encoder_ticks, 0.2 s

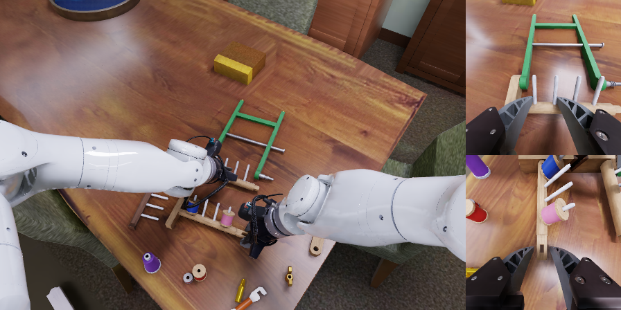R joints 18 -85 -60 -91 97 6 16, 399 72 20, 2 46 -89, 100 -6 -1, 27. L joints -2 -43 36 -96 -126 10 38, 556 199 35, 57 -4 -82, -6 -100 0, 36. Camera 84 6 804, 56 18 -81, 30 -95 0
2248,1078,1369,1018,3147,2116,2225,27,2021,1557,2455,955,614,2164,2481,36

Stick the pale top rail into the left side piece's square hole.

2268,1091,1368,1000,3146,2117,2232,28,2021,1557,2455,955,615,2164,2481,0
